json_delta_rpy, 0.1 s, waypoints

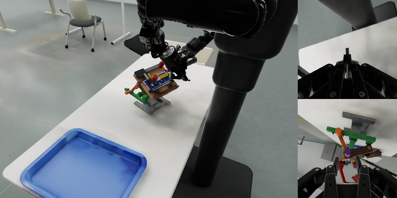R 303 -92 182, 36 80 -48, -93 27 -26, 40. L 202 22 186, -40 -40 -82, 9 88 -47, 6. Camera -76 807 677, 41 -69 -60, -86 -52 1

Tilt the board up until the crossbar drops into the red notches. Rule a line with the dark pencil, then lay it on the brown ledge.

{"right": {"position": {"x": 0.2, "y": 0.0, "z": -0.4}, "rotation": {"roll": 0.6, "pitch": 0.0, "yaw": -0.3}}, "left": {"position": {"x": -11.5, "y": -0.4, "z": 4.2}, "rotation": {"roll": 0.2, "pitch": -0.2, "yaw": -0.3}, "grip": 0.00}}
